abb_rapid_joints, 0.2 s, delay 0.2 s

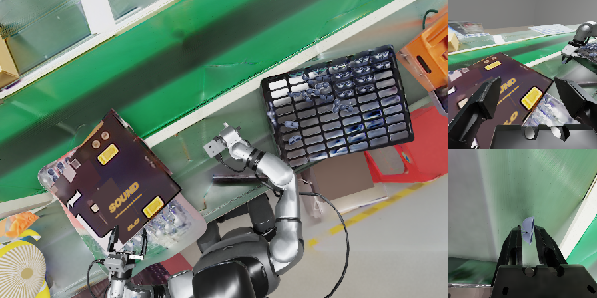R joints -72 -30 68 29 -10 26 68, 340 -98 40, 6 2 -100, 96 26 7, 19. L joints 16 19 75 -39 -23 46 -81, 164 276 203, 89 -39 -24, -40 -92 4, 80. Camera 287 -93 1032, 2 3 -100, -33 -94 -3
T_ROB_R: MoveAbsJ [-71.6,-30.2,67.6,29.5,-10.3,26.1,68.4], vmax, fine, tool0;
T_ROB_R: g_MoveTo 19.1;
T_ROB_L: MoveAbsJ [16.3,19.3,74.9,-39.3,-22.9,46.1,-80.9], vmax, fine, tool0;
T_ROB_L: g_MoveTo 79.8;

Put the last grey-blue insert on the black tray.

T_ROB_R: MoveAbsJ [-71.7,-33.2,66.8,24.7,-9.7,27.7,70.0], vmax, fine, tool0;
T_ROB_R: g_MoveTo 0.0;
